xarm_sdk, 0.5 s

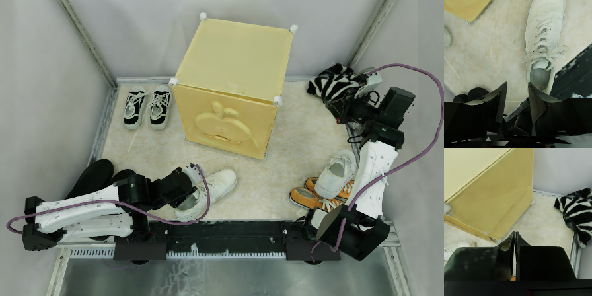R 332 -337 330, 86 43 -27, 40 -90 -16, 0. L 120 155 149, 56 -31 -77, -73 -63 -28, 37. Camera -172 -5 945, 49 2 -87, 0 -100 -2
right.set_servo_cartesian([331.9, -337.0, 329.8, -149.2, -71.8, -5.6])
right.set_gripper_position(0)
left.set_servo_cartesian([119.8, 154.9, 148.8, -160.2, -35.0, -60.7])
left.set_gripper_position(371)

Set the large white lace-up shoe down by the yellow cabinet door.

right.set_servo_cartesian([332.1, -337.0, 329.5, -149.1, -71.8, -5.7])
left.set_servo_cartesian([114.2, 144.2, 145.8, -163.4, -35.2, -61.0])
left.set_gripper_position(376)
